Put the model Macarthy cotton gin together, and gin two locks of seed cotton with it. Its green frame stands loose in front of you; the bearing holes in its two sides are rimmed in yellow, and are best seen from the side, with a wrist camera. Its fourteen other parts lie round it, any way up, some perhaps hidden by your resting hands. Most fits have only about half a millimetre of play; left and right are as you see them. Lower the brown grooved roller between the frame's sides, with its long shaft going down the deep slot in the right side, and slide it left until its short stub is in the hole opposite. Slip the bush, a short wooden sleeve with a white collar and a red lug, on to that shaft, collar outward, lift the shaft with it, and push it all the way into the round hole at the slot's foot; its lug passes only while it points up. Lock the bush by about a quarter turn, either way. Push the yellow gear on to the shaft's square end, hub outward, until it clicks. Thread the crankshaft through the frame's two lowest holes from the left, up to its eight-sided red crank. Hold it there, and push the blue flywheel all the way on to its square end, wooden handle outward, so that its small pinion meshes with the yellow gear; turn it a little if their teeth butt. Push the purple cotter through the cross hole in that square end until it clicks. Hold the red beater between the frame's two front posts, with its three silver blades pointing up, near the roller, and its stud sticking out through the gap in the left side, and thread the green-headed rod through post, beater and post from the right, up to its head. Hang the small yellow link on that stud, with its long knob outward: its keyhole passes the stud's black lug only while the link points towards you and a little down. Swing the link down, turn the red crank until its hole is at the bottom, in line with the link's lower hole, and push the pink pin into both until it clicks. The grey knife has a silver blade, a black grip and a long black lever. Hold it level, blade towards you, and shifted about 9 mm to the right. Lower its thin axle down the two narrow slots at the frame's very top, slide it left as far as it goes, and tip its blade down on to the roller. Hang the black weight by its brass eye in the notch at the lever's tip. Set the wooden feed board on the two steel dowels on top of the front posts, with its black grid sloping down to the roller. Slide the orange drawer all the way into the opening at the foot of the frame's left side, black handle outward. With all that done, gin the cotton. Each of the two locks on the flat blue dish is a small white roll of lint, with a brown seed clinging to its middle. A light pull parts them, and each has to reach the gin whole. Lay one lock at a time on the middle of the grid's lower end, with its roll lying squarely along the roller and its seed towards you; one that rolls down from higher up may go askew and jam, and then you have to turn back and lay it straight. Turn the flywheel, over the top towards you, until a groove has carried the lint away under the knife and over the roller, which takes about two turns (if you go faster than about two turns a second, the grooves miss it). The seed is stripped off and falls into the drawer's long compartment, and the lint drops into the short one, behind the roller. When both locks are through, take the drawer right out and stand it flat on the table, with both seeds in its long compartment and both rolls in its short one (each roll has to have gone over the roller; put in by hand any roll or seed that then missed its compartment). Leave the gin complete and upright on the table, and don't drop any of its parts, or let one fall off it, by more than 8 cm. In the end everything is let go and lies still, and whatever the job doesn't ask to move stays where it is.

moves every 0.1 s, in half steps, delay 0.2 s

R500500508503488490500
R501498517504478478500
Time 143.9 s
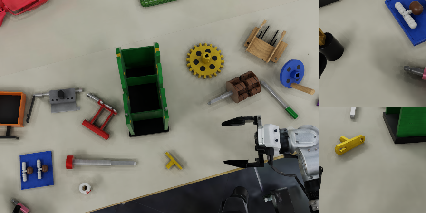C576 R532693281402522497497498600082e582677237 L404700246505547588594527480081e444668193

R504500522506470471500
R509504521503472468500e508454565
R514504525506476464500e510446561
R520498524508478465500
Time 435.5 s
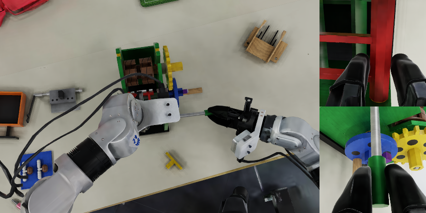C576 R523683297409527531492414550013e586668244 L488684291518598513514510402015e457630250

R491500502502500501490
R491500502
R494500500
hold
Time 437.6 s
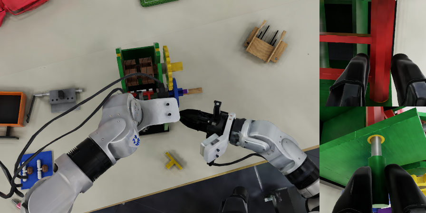C576 R507683295408526531492414550012e581674247 L488684291518597513514511402015e457630250

R490500497
R490500497
R488498499
R488498497
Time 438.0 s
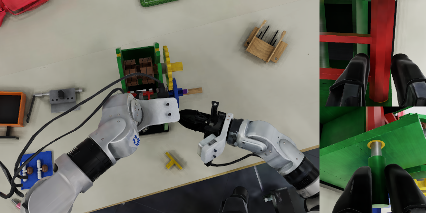C576 R506683294409526531492414550012e580674248 L488684291518597513514511402015e457630250

R488500497
R488498497
R490498499
R492498498
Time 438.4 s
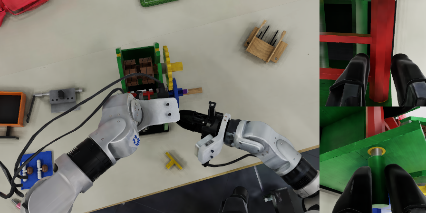C576 R504683294409526531492414550012e579674248 L488684291518598513514511402015e457630250

R496498499
hold
hold
hold
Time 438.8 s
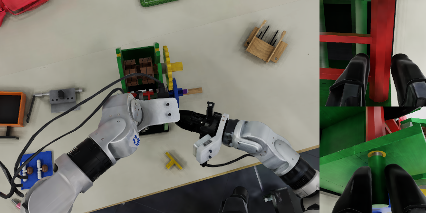C576 R503683294409526531492414550013e579675248 L488684291518598513514510402015e457630250

hold
R493498496501496502490
R490498493501494504490
R491498493501494504490
R493498494
R493498494
R493498494
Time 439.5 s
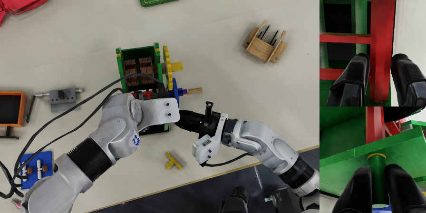C576 R503683294408525530492413549013e578675249 L488684291518598513514510402015e457630250

R495498495
R495498495
R495498495
R495498495
R497498495
R497498495
R497498495
R497498495
R497498495
R497498495
R497498497500500500490
R499498498
R499498498500500500520
R499498498500500500520
R500500500501500498516
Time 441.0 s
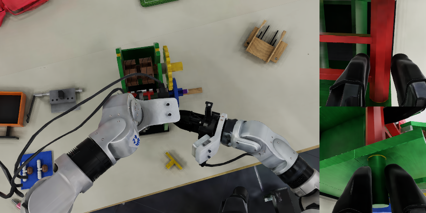C576 R502683294408525530492413549014e578675249 L488684291518597513514511402015e457630250

R507506506
R505506504
R505506504
R505504504
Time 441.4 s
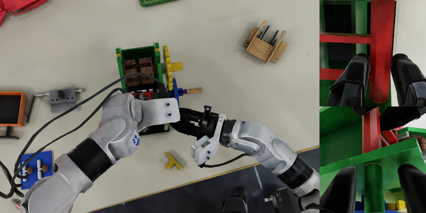C576 R502682293407524529493413548032e578675249 L488684291518597513514511402015e457630250

R504502501 L501500498488498499490
L502500499476498495490
L499498502480498496520
L499498502490502497520
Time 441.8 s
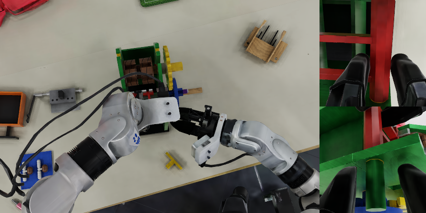C576 R502683294408525529492413549032e578675249 L488684291519598508516505401015e458630250

L500500500498502499516
L495498503
L495500503
L495500503
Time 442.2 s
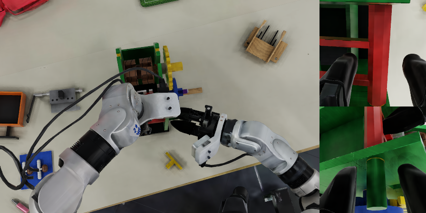C576 R502683294408525530492413549032e579675248 L489684291521598503515499401034e460630251

L495498503
R527494491 L501470504
R553486482 L507440504
R544482484 L507446504
R522468475487492502500 L503452497496502484500
R512466464474486497500 L500450492493502467500
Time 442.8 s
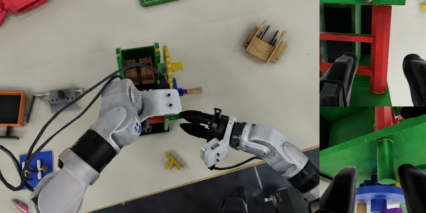C576 R508683292409528530490414549032e582672246 L489679292520598503515500401034e460628251

R506476456462482487540 L496444491494504455540
R496480455461482485540 L498452487493506452540
R491490460467482478527 L496458484497508451534
R493502460473480471508 L494458486499508452515
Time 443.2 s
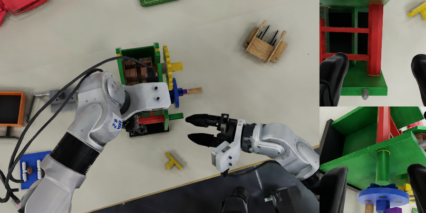C576 R511679286408536518481422559055e586666246 L487671291536593500515494401057e456627248

R495512465476482466500 L492460483502508451505
R499518468479484463500 L492462483504508449500
R502522471478488460500 L488468484508504450500
R503524474479490459500 L489470488510502451500
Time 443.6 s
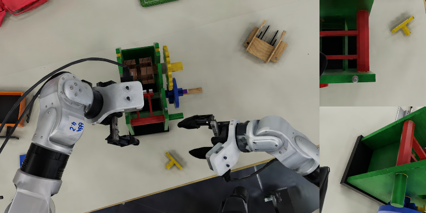C576 R509678279417555500458437565072e585660253 L483666287562578498510489401081e449631243

R503526476477494458500 L486476490512496451500
R503530476475496457500 L488478490514494450500
R496534472473498457500 L482480489514490452500
R492536471473500457500 L484480485514490452500
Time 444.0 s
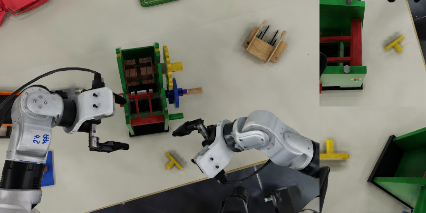C576 R509680276431571490442453567072e581657260 L479664285579562502511489401081e444635238

R492540471480504455500 L479480479514488452500
R497544474487506452500 L476482476514486452500
R505542483495506451500 L473480478515480456500
R512540489502506451500 L470478481518476459500
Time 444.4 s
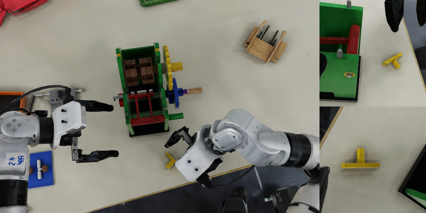C576 R506685270450584478432478570072e572655269 L473665282591540512517490402081e439641230

R514536494506506452500 L468478489518470466500
R516536496507506452500 L468478495520468468500
R512526501507506469500e460470516 L468478503520464474500
R509514507504506485500e483476508 L466478509519460476500
